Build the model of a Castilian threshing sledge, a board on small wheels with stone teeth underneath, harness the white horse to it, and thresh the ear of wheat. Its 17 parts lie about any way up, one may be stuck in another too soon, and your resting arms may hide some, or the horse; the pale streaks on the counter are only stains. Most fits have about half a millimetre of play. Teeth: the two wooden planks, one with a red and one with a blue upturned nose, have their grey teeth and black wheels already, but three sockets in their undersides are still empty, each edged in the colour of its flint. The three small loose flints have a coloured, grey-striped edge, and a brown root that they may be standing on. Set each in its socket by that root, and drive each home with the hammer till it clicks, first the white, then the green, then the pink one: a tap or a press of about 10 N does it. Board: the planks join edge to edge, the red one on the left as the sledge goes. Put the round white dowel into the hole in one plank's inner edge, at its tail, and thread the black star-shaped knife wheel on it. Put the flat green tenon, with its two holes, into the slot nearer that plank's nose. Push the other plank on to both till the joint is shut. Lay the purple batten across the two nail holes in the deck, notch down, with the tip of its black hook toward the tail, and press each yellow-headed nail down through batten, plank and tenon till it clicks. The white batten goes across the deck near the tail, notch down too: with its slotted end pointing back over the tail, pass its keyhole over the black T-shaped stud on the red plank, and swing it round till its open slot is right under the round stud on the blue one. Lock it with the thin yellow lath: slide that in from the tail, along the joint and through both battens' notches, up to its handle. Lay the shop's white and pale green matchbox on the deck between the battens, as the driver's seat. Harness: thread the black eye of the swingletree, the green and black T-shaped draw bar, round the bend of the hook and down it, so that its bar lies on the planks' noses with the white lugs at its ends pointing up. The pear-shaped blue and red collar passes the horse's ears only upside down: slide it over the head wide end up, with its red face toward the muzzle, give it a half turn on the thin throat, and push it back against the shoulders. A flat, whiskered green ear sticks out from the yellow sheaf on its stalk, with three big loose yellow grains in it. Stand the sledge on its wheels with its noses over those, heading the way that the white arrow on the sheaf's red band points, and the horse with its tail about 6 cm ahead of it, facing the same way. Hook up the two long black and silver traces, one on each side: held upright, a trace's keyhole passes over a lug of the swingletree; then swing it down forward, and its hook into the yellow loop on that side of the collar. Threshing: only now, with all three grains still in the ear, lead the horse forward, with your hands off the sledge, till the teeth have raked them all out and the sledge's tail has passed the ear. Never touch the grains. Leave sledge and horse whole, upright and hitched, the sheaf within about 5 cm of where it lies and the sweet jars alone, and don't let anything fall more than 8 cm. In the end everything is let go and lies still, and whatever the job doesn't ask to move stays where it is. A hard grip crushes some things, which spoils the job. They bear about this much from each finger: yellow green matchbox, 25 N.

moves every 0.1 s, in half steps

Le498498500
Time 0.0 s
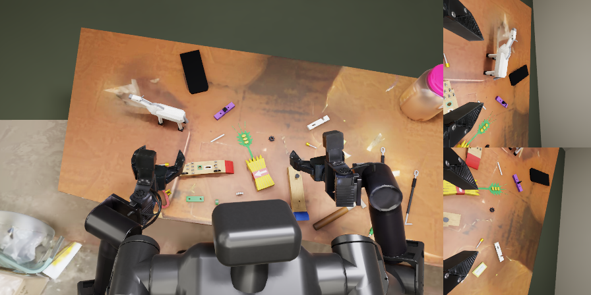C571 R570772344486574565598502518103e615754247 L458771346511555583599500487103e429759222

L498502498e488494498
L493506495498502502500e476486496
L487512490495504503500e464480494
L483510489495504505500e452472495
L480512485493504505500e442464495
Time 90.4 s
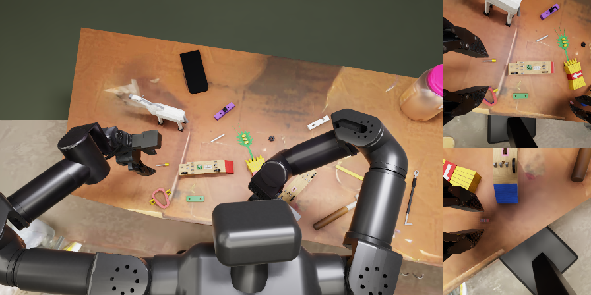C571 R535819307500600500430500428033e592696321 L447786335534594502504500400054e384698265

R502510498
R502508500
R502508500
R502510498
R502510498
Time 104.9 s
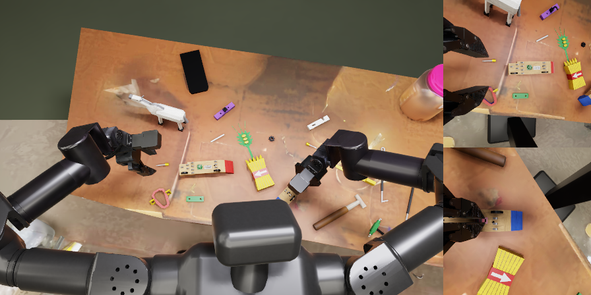C571 R569816322484597484429500571006e632698292 L447786335534594502504500400054e384698265

R504502503
hold
hold
R500500500502500498495
R498500500505500497495
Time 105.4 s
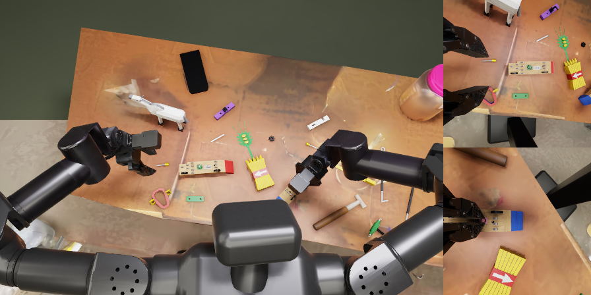C571 R570816322485598485429500571006e632698292 L447786335534594502504500400054e384698265

R498500498505500495495
R498498500507500495495
R496498499507500493495
R496498497507500493495
R496498497507498493495
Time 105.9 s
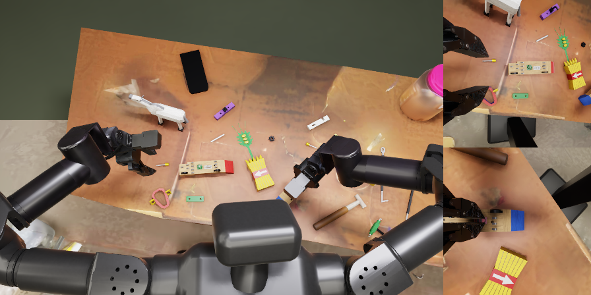C571 R570816322491599491430500571006e632698292 L447786335534594502504500400054e384698265

R496500497509498491495
R496500497509500491495
R495500495507500493495
R497500495507498493495
R497500495507498493495
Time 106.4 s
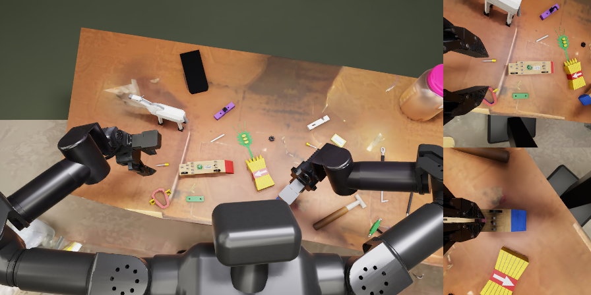C571 R570817322499600499429499571006e631698294 L447786335534594502504500400054e384698265

R495502493
R495504493
R499504496
hold
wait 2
R498502498498500500514
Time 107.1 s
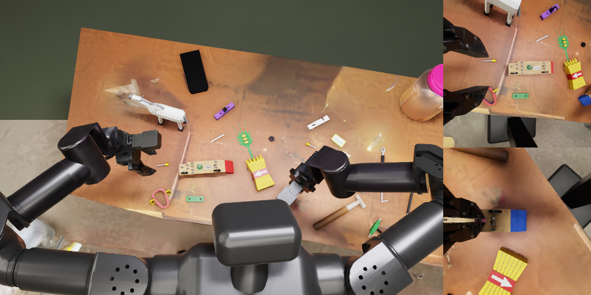C571 R569817322500600500429500570006e630698295 L447786335534594502504500400054e384698265

R498502498498500500510
R500502498500500500507
hold
R501502496
R501500496
hold
R501480496
R501458496
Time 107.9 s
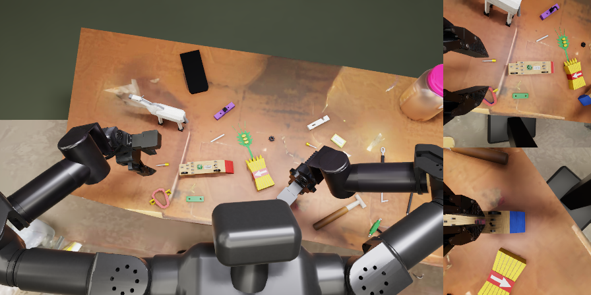C571 R569815321500600500429500570014e631698294 L447786335534594502504500400054e384698265

R499450504500502500522
R497456506500502502522
R497474506502500502516
R500490502502500500506
R500496500
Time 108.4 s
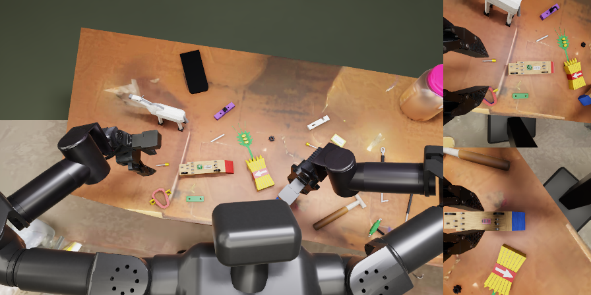C571 R569808321500600500429500570035e633695291 L447786335534594502504500400054e384698265

hold
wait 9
R512502498
R523502494500504500500
R530504490498506500500
R528502492498504500500
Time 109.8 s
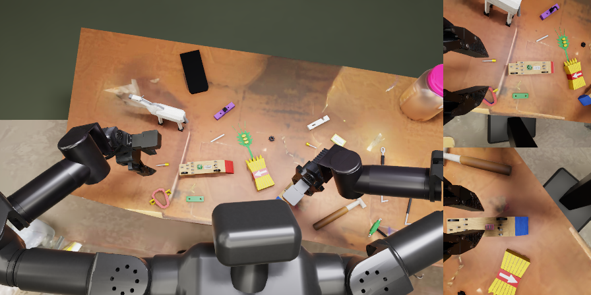C571 R573808320500600499431500572035e635695288 L447786335534594502504500400054e384698265

R529502494500504500500
R529504494500506500500
R519504493
R521502495
R525502494500504498500
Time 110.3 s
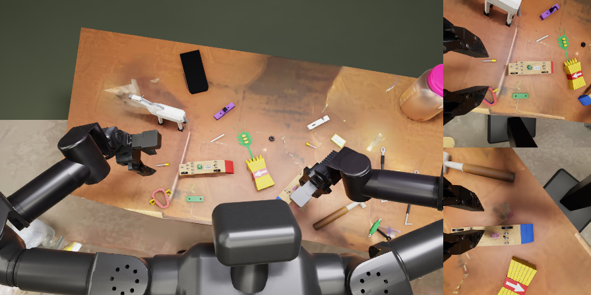C571 R579809319500600499433501574035e639695282 L447786335534594502504500400054e384698265

R531504495500506498500
R530504492500504500500
R530502492500504500500
R529502494500506500500
R521502497
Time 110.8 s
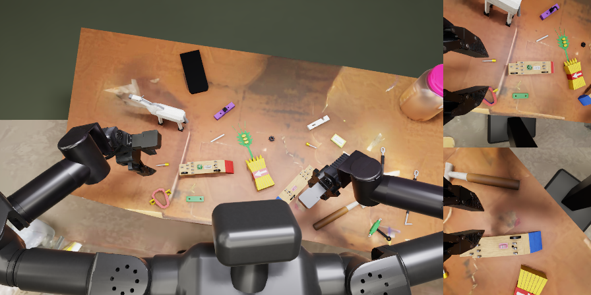C571 R586809317500600500436501577035e642696274 L447786335534594502504500400054e384698265

R521504495
R525504494500504500500
R531504493500506500500
R531502495500504498500
R529502494498506498500
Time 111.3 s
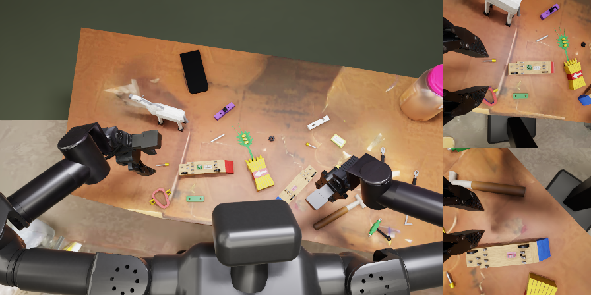C571 R592810316501600500438501579035e644697268 L447786335534594502504500400054e384698265

R529504494
R521502495
R521502495500504500500
R525502494
R531504493500506500500
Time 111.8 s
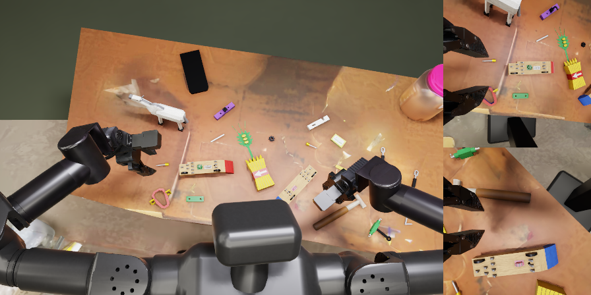C571 R599810314501600499441501581035e645698261 L447786335534594502504500400054e384698265

R529504494500506500500
R529504494500504500500
R531504493500504500500
R523502495
R521500497500504500500
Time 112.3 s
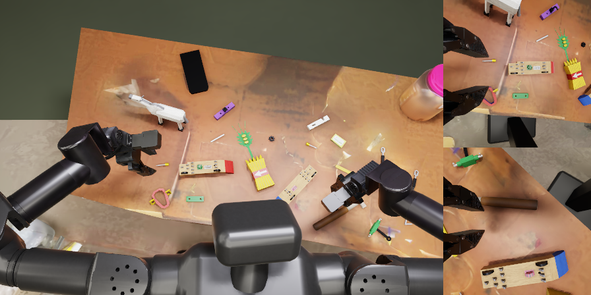C571 R605811312501600499444502583035e646700254 L447786335534594502504500400054e384698265

R525500498500504500500
R531502497500506498500
R531504495
R527504494500504500500
R525502494
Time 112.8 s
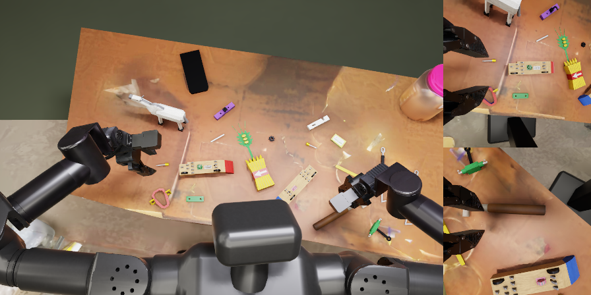C571 R612812311501600499447502585035e646702248 L447786335534594502504500400054e384698265

R523502495500504500500
R521502495
R519502495500504500500
R519502495
R517502495
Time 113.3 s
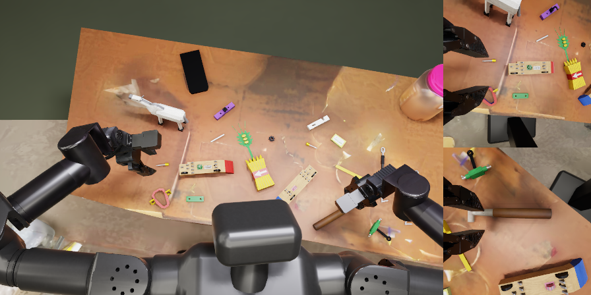C571 R616812310501600499450501586035e646702244 L447786335534594502504500400054e384698265

R515504496
R513504496500502498500
R513502496
R511502496
R509502495498502500500
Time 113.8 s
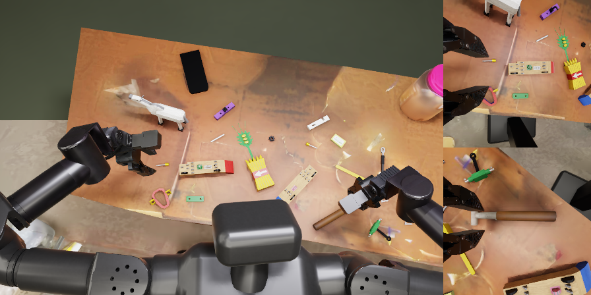C571 R619812310502600499450501587035e646703243 L447786335534594502504500400054e384698265

R509502495
R509502497
R509502495
R509502495
R509502495500502500500
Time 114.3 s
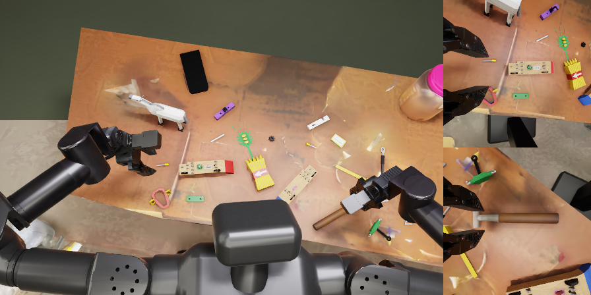C571 R621812309502600499451502587035e646703242 L447786335534594502504500400054e384698265

R509502497
R509502497
R509502497
R509502495500502500500
R509502497
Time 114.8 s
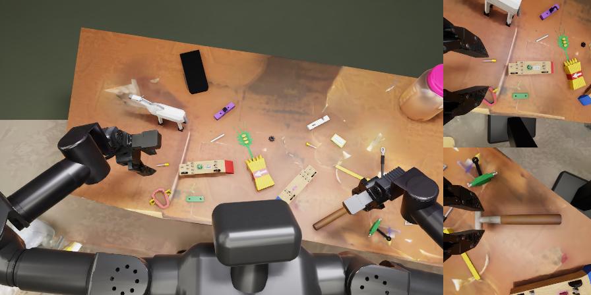C571 R623812309502600499452502588035e645703241 L447786335534594502504500400054e384698265

R505502497
hold
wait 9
R498510500500500500508
R496520497500500500508
R497526495498500500506
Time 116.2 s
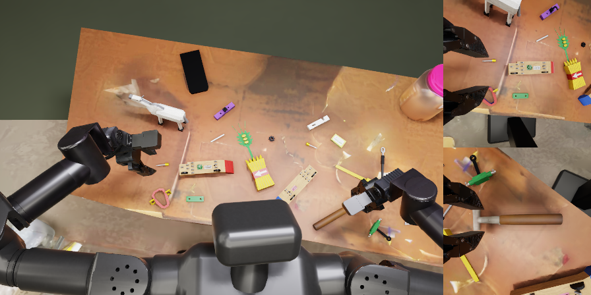C571 R623815308502600500453501588041e646703242 L447786335534594502504500400054e384698265

R497524495
R499514496
R499512496
R498516498
R497516495498500498500
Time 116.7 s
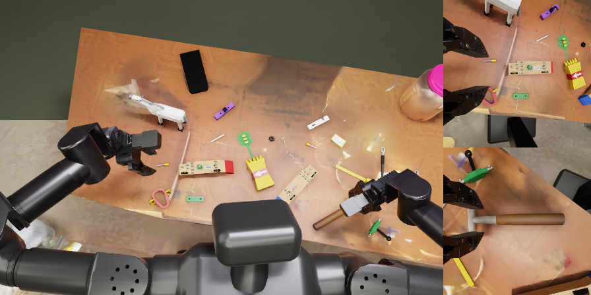C571 R622819308502600499453502588042e646702245 L447786335534594502504500400054e384698265

R497514495
R494514497
R497512495
R499512496
R498510498
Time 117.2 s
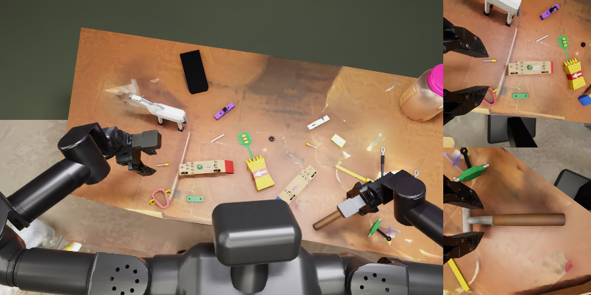C571 R621822307503600499453502588042e646702248 L447786335534594502504500400054e384698265

R500508498
R500508498
R500508498
R500508498
R500508498
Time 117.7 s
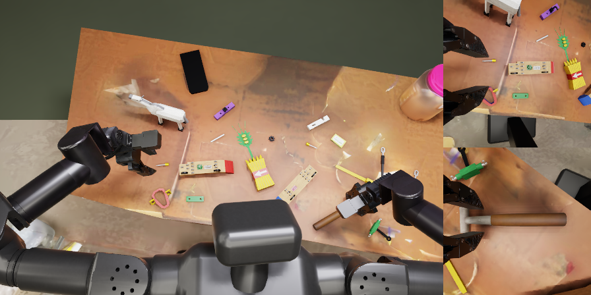C571 R621824307503600499453502588042e646702250 L447786335534594502504500400054e384698265

R500506498
R500506498
R502508500
R502510500
R502508498
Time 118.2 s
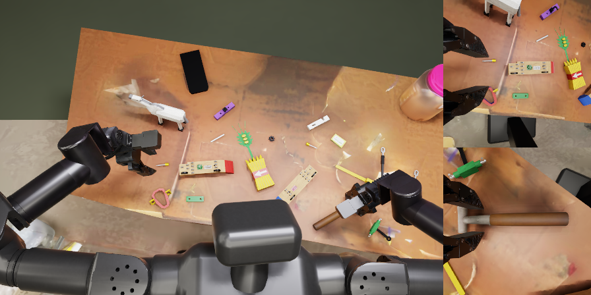C571 R621825307503600499453502588042e646701252 L447786335534594502504500400054e384698265

R500508498
R500506498
R500504498498500500460
R500502498498500500460
R500500500498500500468
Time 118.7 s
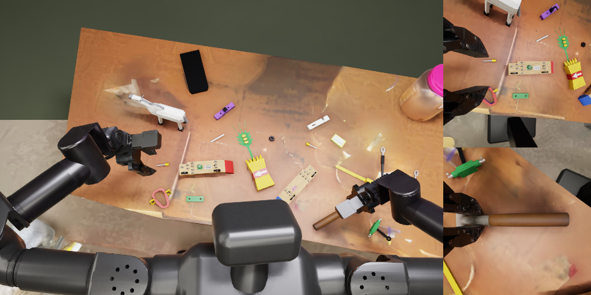C571 R621826307503600498453503588018e646701253 L447786335534594502504500400054e384698265

R500500500498500500483
R500500500500500500483
R500500500500500500483
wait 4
R500468500
R500434498
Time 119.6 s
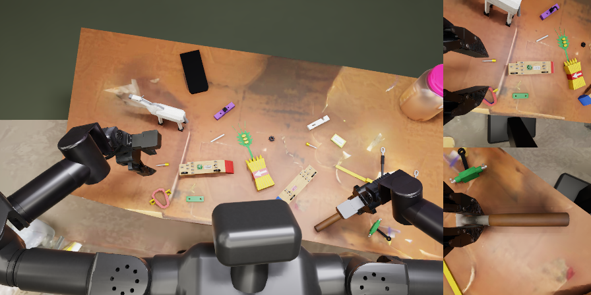C571 R622822305503600496452505588018e646702250 L447786335534594502504500400054e384698265

R496416510
R496414514
R498448514
R498482512
R497498504
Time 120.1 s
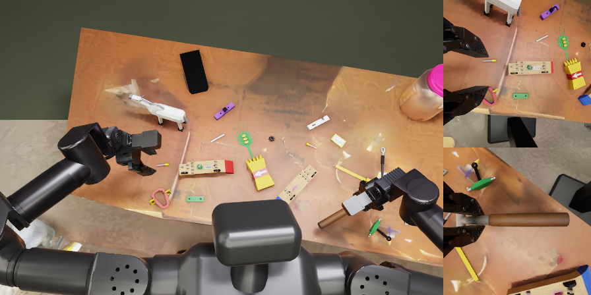C571 R621810307503600497453504588018e645704238 L447786335534594502504500400054e384698265

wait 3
R499496504e500498502
R500494510503496496490e501492506
R499492518505490495490e504486515
R494490527509484493490e505480521
R485488534511480492490e506478527
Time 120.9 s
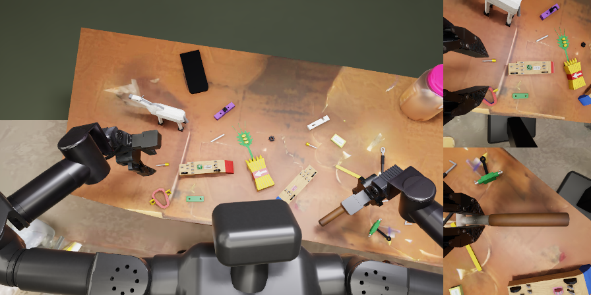C571 R621808311506600503448501585018e646701241 L447786335534594502504500400054e384698265

R470488538511478494490e505478535
R451490543513474496490e503482543
R432494544516470500490e501488547
R409498540516468504490e499496546
R393500534515468508490e497506548
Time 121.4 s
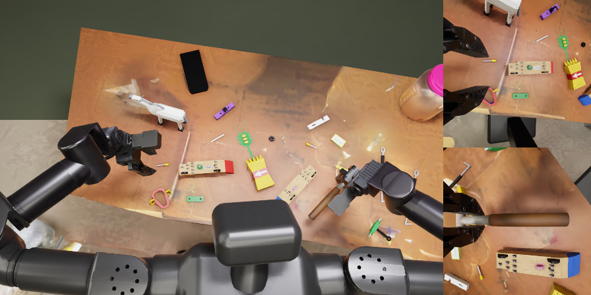C571 R605805324504598520427489568018e646698252 L447786335534594502504500400054e384698265

R378498530516468513490e495514546
R373494523516472517490e494520542
R370492516515474521490e492526535
R377488509513478520490e492532527
R389490499509484520490e493534519
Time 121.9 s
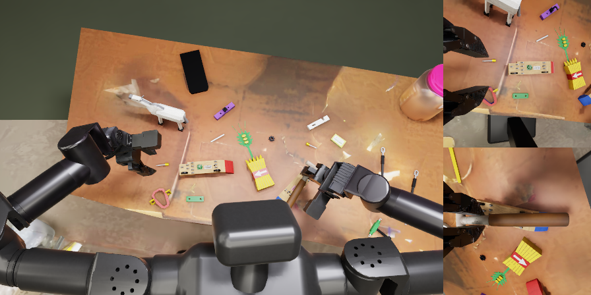C571 R574802331483593533417468547018e645703261 L447786335534594502504500400054e384698265

R406490493507488517490e494532513
R432492493506490513490e495524507
R458494496505494509490e497514504
R483498495e498506502
R494500497
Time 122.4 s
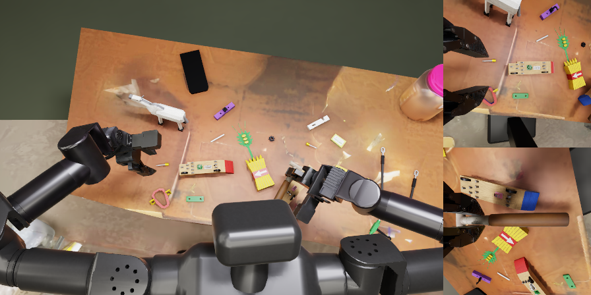C571 R562801330474590536418460540018e644707263 L447786335534594502504500400054e384698265

hold
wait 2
R489504504500500502490e497506506
R468510513503496509490e494520513
R437516527509492520490e486536522
R410524531512490528490e479552529
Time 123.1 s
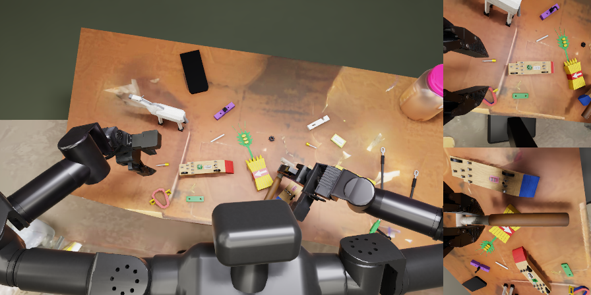C571 R555802333466586539420452536018e642711265 L447786335534594502504500400054e384698265

R386530529511488534490e468568536
R368528526512486540490e458580536
R355524520513488545490e451588531
R351518509511488546490e441592525
R351510497511490548490e435592516
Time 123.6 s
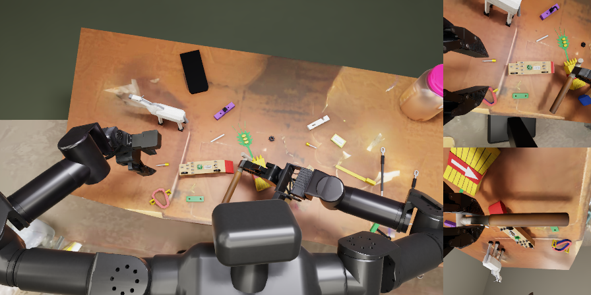C571 R517807340430557543445419518018e630733274 L447786335534594502504500400054e384698265

R360502490511492548490e430586507
R372498480507492546490e429578501
R388492477504494539490e434568496
R410490478503498533490e442554493
R434488480502498525490e455540491
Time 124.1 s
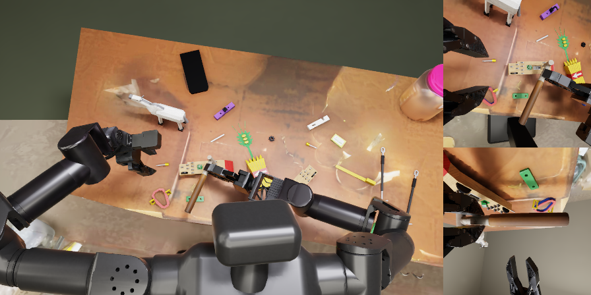C571 R490804337413526542475404510018e615749274 L447786335534594502504500400054e384698265

R462496486502498514490e473522494
R484498496501500506490e488510498
R496500499
hold
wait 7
R500508500
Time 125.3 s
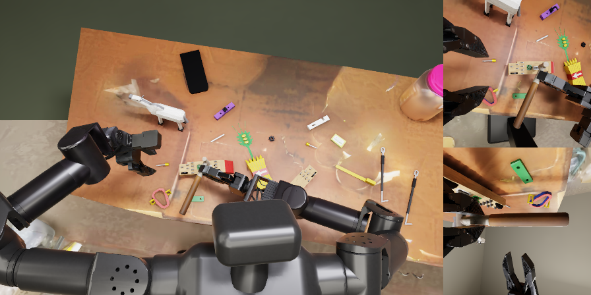C571 R485803335411521542481402509018e611752273 L447786335534594502504500400054e384698265

R498514500500502500490
R500520500500504500490
R500520500500504500490
R500520500
R500514500
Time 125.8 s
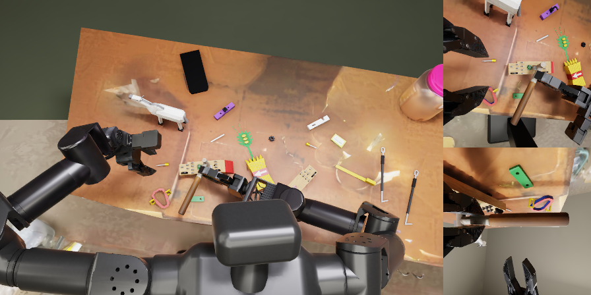C571 R485807335412521544482402509018e609754273 L447786335534594502504500400054e384698265

R502512500
R502512500
R500512498
R501514496
R503518496
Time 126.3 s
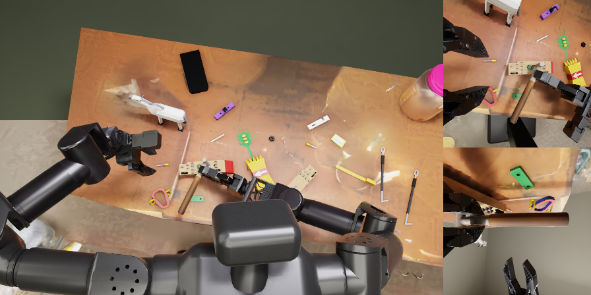C571 R484808336412519544483402508018e608754273 L447786335534594502504500400054e384698265

R503520496
R505524495
R505524495
R505520497
R507520497
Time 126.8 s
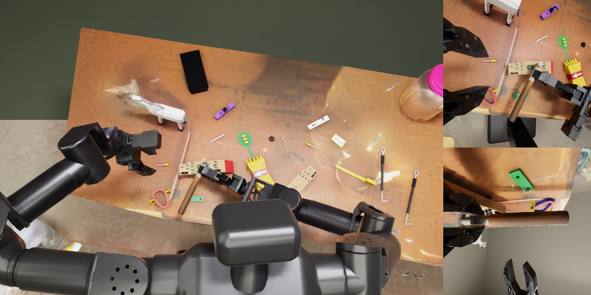C571 R484810336412519544483402508018e607755273 L447786335534594502504500400054e384698265

R507522495
R507522495
R507522495
R509526495
R509526495
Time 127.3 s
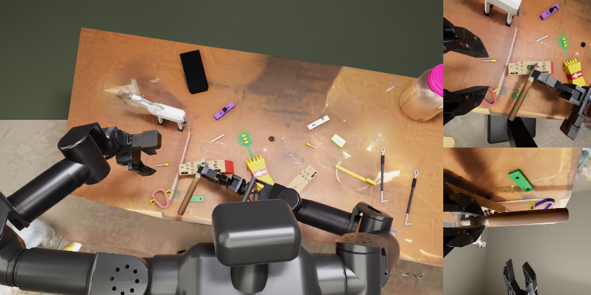C571 R483810336412518544484402507018e606755273 L447786335534594502504500400054e384698265

R509528495
R511530496497500493490
R511532494497500493490
R511534494497500493490
R513536494497500493490
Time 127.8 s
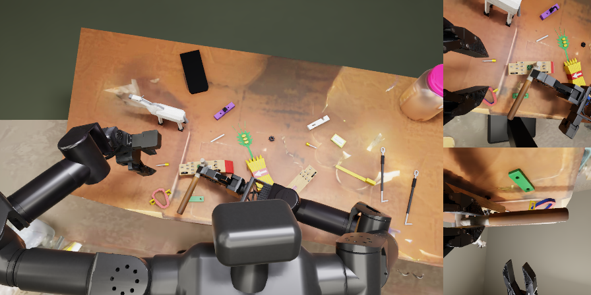C571 R483811336412517544485401507018e605756273 L447786335534594502504500400054e384698265

R513536492497500493490
R515536492497500493490
R515536492495500493490
R515536492495500493490
R500500500500500500490
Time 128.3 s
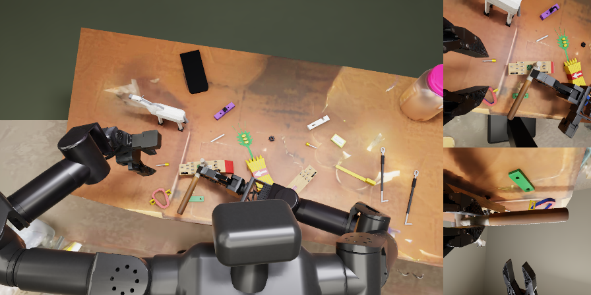C571 R483811336412516544486401506018e605756273 L447786335534594502504500400054e384698265

hold
R502506498
R502506498
R504506499
R502490498
R502472498
R502460500
R503456505
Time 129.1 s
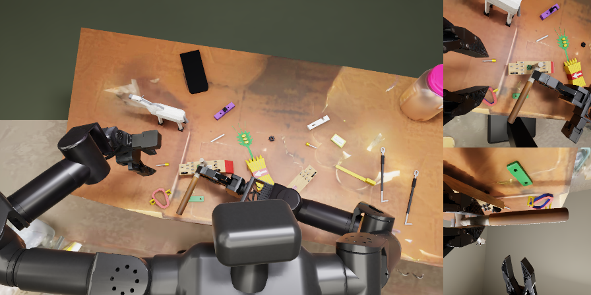C571 R483807336412517544484402507018e607755273 L447786335534594502504500400054e384698265

R503472505
R503488505
R503496505
R501496504
R501496504
R499498504
R500498502
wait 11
R488496500494502497490e495500505
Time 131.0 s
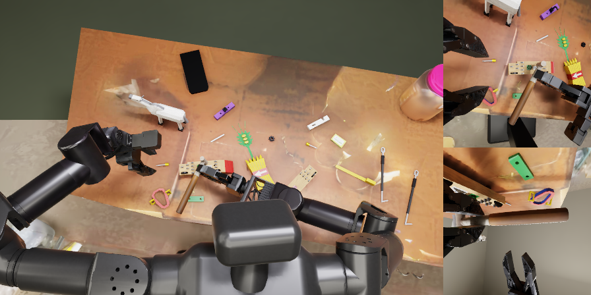C571 R483804336412517544485401507018e609754273 L447786335534594502504500400054e384698265

R466492497485504492490e488502512
R457486489483502493490e484504514
R470484487492498499490e491502507
R491494495
hold
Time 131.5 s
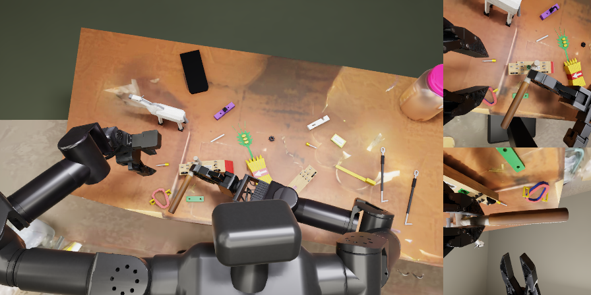C571 R478802335414525544480403516018e607754275 L447786335534594502504500400054e384698265

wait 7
R500508500
R500516500
R500516500
R500516500
R500520500
